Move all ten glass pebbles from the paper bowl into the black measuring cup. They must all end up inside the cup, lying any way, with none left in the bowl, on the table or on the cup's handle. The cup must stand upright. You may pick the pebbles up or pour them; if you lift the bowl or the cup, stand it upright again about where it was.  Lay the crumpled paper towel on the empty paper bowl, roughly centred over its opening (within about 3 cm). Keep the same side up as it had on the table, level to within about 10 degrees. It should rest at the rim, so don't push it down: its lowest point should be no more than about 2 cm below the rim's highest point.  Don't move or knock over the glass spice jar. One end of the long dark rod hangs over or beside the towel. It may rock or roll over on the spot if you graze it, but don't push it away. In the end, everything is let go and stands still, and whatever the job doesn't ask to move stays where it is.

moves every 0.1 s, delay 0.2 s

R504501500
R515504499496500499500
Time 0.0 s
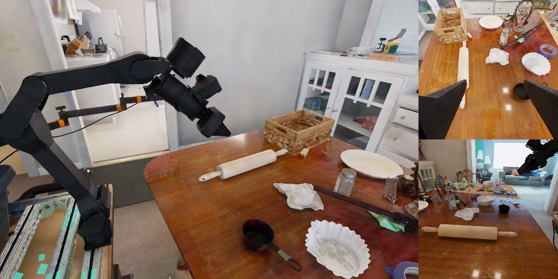C528 R510559381571565527535501406087

R529509497492500498500
R544516495489499498500
R555523492486499498500
R562531489483499498500
R566538485482499499500
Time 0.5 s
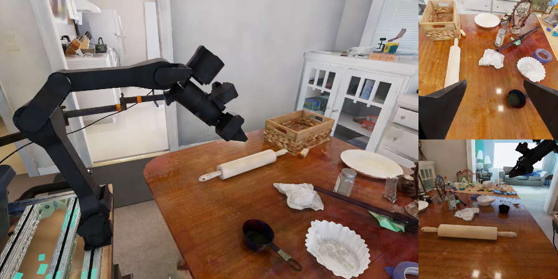C528 R526566380572567519536488408087

R566546481481499500500
R563551477481499500500
R557556476481498501500
R549557475482498502500
R541553475484498502500
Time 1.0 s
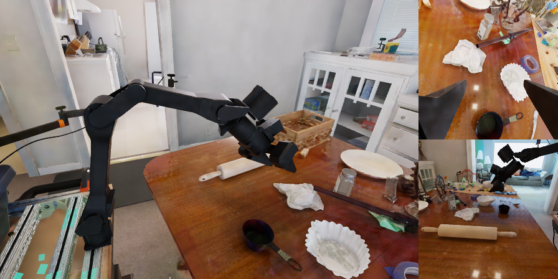C528 R557591370571570499539459417087

R532545478487499502500
R522535483490499502500
R512521489494499501500
R505507496
hold
